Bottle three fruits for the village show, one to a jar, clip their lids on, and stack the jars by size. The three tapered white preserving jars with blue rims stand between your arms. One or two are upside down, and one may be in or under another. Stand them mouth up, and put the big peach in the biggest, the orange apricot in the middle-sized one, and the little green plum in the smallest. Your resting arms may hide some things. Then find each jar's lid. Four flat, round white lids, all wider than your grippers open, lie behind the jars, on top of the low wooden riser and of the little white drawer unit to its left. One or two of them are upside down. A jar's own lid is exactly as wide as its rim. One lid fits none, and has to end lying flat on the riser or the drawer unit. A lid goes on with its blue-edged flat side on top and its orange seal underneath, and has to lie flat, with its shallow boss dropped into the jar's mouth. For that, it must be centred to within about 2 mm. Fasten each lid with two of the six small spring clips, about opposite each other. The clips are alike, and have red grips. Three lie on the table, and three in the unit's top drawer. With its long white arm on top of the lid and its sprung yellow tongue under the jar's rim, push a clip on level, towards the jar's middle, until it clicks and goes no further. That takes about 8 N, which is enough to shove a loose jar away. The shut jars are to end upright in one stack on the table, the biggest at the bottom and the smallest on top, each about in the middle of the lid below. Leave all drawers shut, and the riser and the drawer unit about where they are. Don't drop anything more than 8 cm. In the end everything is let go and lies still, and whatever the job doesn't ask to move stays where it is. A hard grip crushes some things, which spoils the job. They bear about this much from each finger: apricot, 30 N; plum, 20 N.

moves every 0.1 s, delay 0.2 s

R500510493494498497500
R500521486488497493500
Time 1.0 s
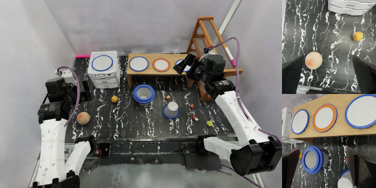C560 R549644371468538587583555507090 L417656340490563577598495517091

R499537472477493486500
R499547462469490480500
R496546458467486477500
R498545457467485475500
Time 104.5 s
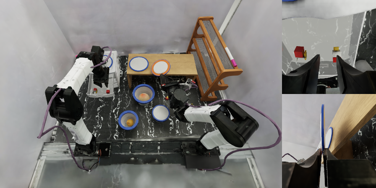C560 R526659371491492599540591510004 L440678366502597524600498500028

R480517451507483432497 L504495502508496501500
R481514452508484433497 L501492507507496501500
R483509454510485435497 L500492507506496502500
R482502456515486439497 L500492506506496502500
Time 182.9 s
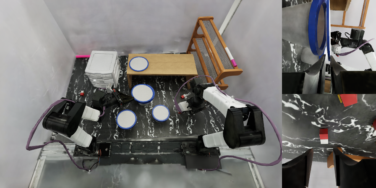C560 R581701339506600503462499593038 L483681350583516553512401509004

L499500506503497499498
L499500505503497499522
L499501505503497499522
L499503505503497499519
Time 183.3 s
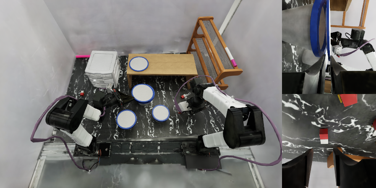C560 R581701339506600503462499593038 L483682350583514553512401508004

L499507504502497499500
L498510503501497500500
L497511501
L493508498501498500500
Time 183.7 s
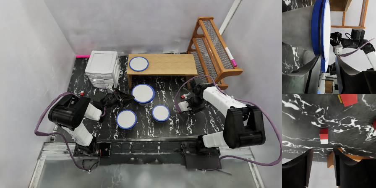C560 R581701339506600503462499593038 L483684351583513554511401506025

L488507495
L485516492502500511526
L483525491505503521526
L484528491512509534519
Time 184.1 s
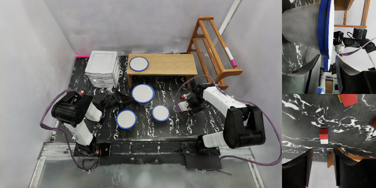C560 R581701339506600503462499593038 L482686349583513554512401506028

L485530489518514544500
L487527493521518547500
L488524497523521548500
L487525498522523547500
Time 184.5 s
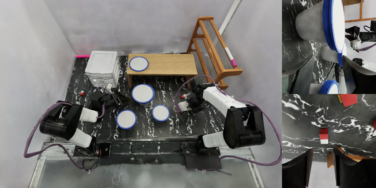C560 R581701339506600503462499593038 L478688347582526552537408487050

L487525496522526547500
L486522496522529546500
L485518496523532545500
L486514498523535543500
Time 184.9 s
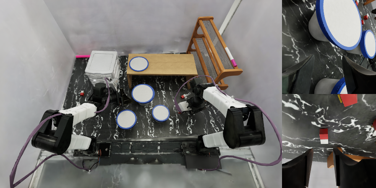C560 R581701339506600503462499593038 L477690349578544544562437453050

L486513498522537542500
L490511501518535537500
L494510503515532533500
L499509504510525525531
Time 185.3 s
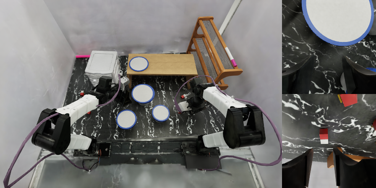C560 R581701339506600503462499593038 L477689351572561534557477421050

L504509505506518519531
L509508504502510512522
L513507505499504508500
L513505505498501505500
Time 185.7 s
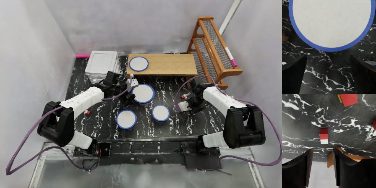C560 R581701339506600503462499593038 L479690353566571525537499407081

L513504506498499504500
L511503506498498504500
L511503506498497503500
L509502505497497502500
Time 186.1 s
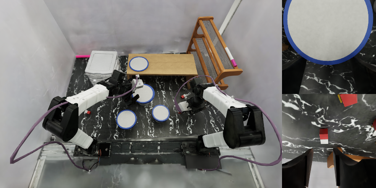C560 R581701339506600503462499593038 L484691354565573523531502405081

L507502504497497502500
L505501503497497501500
L504501501497497501500
L502502501497497501500
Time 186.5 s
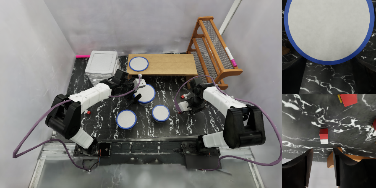C560 R581701339506600503462499593038 L487691355563574523531503405081

L502502501497497501500
L502502501497497501500
L502501501497497501500
L501501501497498501500
hold
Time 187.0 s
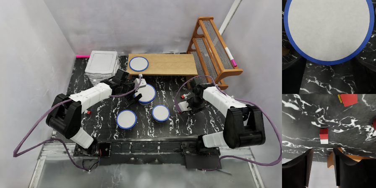C560 R581701339506600503462499593038 L487691356563574523532502405081

L498501500
hold
hold
hold
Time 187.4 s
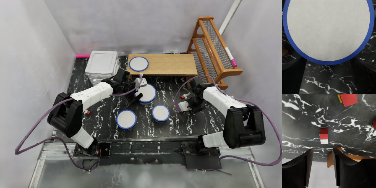C560 R581701339506600503462499593038 L488691356563575522533500406081

R497498498499508499508 L496500498
R495496495498516498508 L494499496
R487491492496531496506 L489493492498501501500
R479483492495543493500 L483487487497501502500
R472481499498548492500 L481472492499498500500
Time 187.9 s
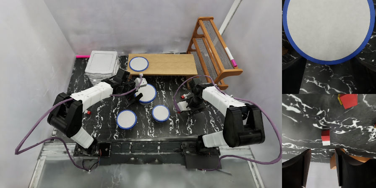C560 R580702338506600501469501595045 L487691355562575522533500406081

R469482502499550491500 L482455500504496498500
R471491500500549488500 L468454510508484495465
R471498500501548486500 L452463515509472494465
R472506500501542486500 L430480516508461494475
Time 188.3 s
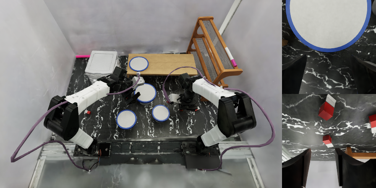C560 R570699339510599494507506600046 L483685354561576523537499407077

R473509501501537486500 L419493516508455494500
R479506504502528488500 L417499516508453494500
R485503505502520491500 L417498518510453493500
R493498504503513493500 L418496519511453493500
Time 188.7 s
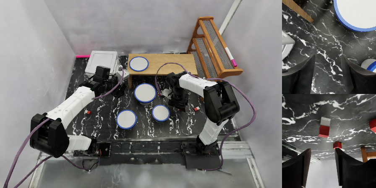C560 R560702340518597486543505590046 L463678358551571549567503426046

R498495502502507495500 L417495519512453493500
R500493502502504496500 L419495519513457495500
R500494502502501497500 L421496518513461496500
R501494503502500497500 L426504519513470497500
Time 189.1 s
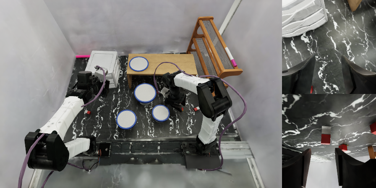C560 R558704340520597484555503584046 L438678363525564572594502465046

R501494503501500497500 L430512521513479498500
R501495503 L436528520511490501500
R501496502 L442540519509500503500
L447549513506504503500
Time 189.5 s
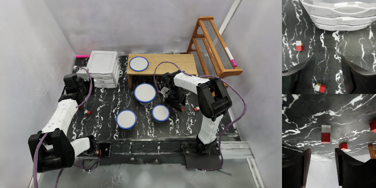C560 R557703341521596484555501583046 L414680367500558581600501499046

L448551510504504503500
L459540507504504503500
L470529505503504502500
L486510505505505503500
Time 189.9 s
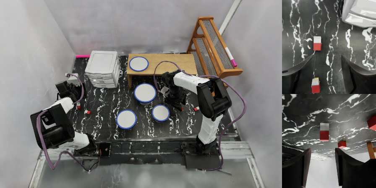C560 R558702341523596484556500583046 L395699369496561579600498506046

L494498506507506504500
L498492507507505504500
L499492506506505504500
L500495503505504503500
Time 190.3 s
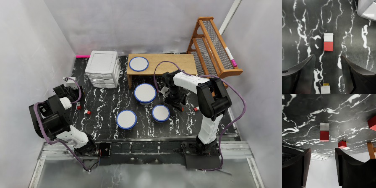C560 R558702341523596484555500583046 L390706369497562578600498506046

L500495502504504503500
L500496501504503502500
hold
L501501498
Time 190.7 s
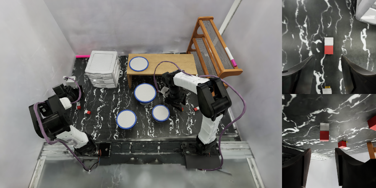C560 R558702341523596484555500583046 L389704371497559581600500503046

L502501498
hold
hold
hold
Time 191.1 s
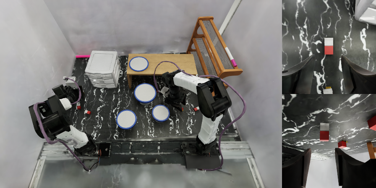C560 R558702341523596484555500583046 L389704371498558582600501502046

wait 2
R499502501501503500500 L500501501
R499503502501506501500 L500502503500500500500
R499508504501508501500 L500506507
R499512506502510501500 L499509511501501501500
R498516507502509502500 L500514512
R499517507503508502500 L500518512499500500500
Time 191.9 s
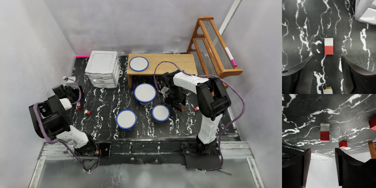C560 R558703341524596483557500582046 L389704371498557582600501502046

R501516504502506502500 L500514511
R503516500501504502500 L501511511500500500500
R504514496499503501500 L499505509
R505512494498503501500 L498502508
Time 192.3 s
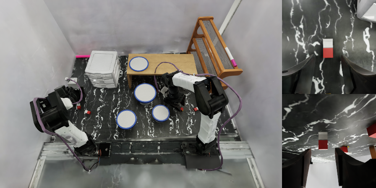C560 R557707342522596484561499579046 L390709372499558581600500501046

R504509496499503501500 L498501507
R504507497499503501500 L498501506
R503505497499503501500 L498502506
R503505496499503501500 L499502506
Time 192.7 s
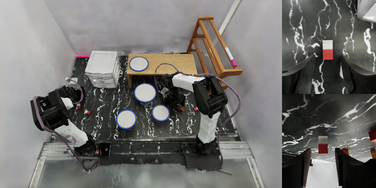C560 R557709342522596484561499579046 L390710373499558582600501500046

R503505496499503501500 L499502505499499500460
R503504496 L498499505500499500460
R502502498 L496498504500499500466
L498500501500499500482
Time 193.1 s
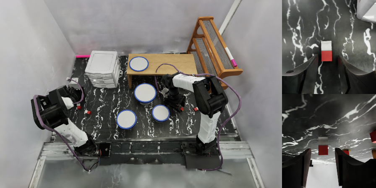C560 R558710341522596483562500578046 L390711374500558581600501500027

L499501499499499499484
L500501498499499499484
L500501498499500499484
R500500500500500500460
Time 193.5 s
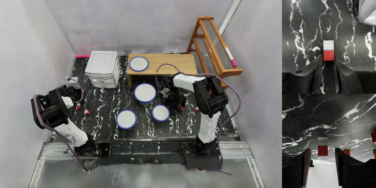C560 R558710341521596483563500577046 L389710375499558582600501501017

R500500500500500500460
R500500499500500500466 L502501499
R500500500500500500483
R500500500500500499483
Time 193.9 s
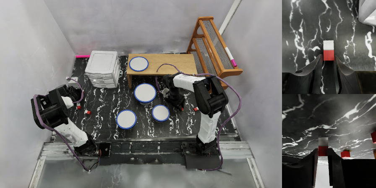C560 R558710341521596483563500577017 L389710375499558581600500501018

R500500500500500500483
hold
hold
L501499500
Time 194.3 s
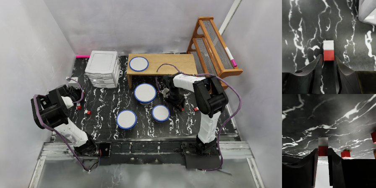C560 R558710341521596483564500577017 L389711374499559581600500501018

L501498500
R500500499 L502494497499500499490
R501499499 L504489495497500498490
R502492497499499499490 L506478490495501498490
R503485495498499498490 L508468487494503498490
R500475497499499501490 L511454477493509498490
R496466500501499504490 L516447468490515497490
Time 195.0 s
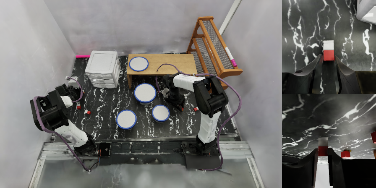C560 R558710341521596483564500577017 L390708373500561579600498501018

R482461507506499517490 L515439464491519499490
R469457513510499529490 L511433464493520500490
R459457519516497541490 L523443471496526501490
R451458525520494548490 L536454478497531501490
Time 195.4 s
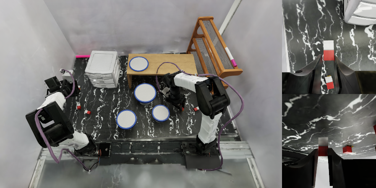C560 R557705340516597482564504577017 L391687369507563578600501491018

R449460528525491550490 L561479484496539500490
R449462526527488549490 L578495488495545498490
R451462525529485547490 L592504492496550497490
R451458527532484546490 L593505494496551497490
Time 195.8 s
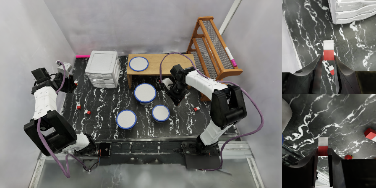C560 R547695345477597498560516578017 L398671366524563574594505465018

R452455529536482544490 L589505496497551497490
R454452528538481542490 L586504495497550497490
R459457526538481536490 L585503493497550496490
R464461524536483531490 L584502491496550496490
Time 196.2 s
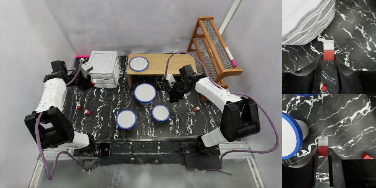C560 R537688348442580515546518587017 L425671367556565551565504424018

R471475519528486523490 L584502491496550496490
R476486514521489517490 L583502491497551495490
R482491510516492512490 L577511492498546493490
R486495507511494508490 L571519492498542491490
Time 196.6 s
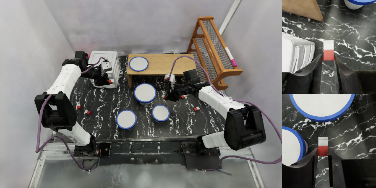C560 R530685351423559523533508594018 L451671370573566518520504402018

R489492507509495506490 L551531487496530492490
R490489508508496505490 L536536486495521493490
R491489507507496505490 L518529483494511494490
R492489505507496505490 L510521483493506495490
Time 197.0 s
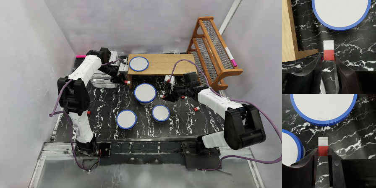C560 R528687352419554524531504595018 L473678372576564488480506402018

R492490504506496504490 L506514484493503496490
R493490504506496504490 L505510487494502496490
R493491504505497503490 L504508489494501496490
R495493503504497502490 L504507489494501496490
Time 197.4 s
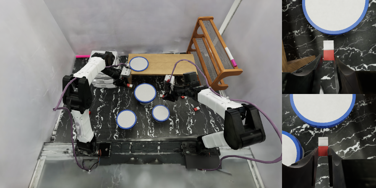C560 R527686352418553524530503595018 L475682370576563483475505403018

R497495502503498501490 L503507489494501496490
R498497501 L503507489494501496490
R499498501 L503506490495501497490
R499498501 L502504493496501498490
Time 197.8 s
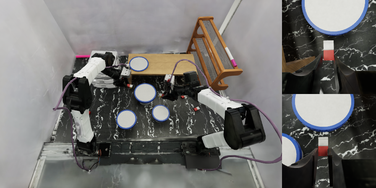C560 R526684353417550524528500596018 L475683369577561482474504403018

L501501495
L500500497
L499500497
R500498501 L499500497
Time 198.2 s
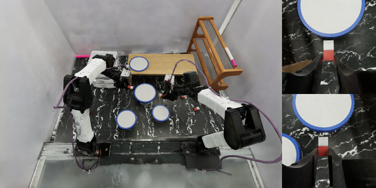C560 R526684353416550524527499596018 L476684368578559480473503404018

R500498501 L499500498
R500498501
hold
hold
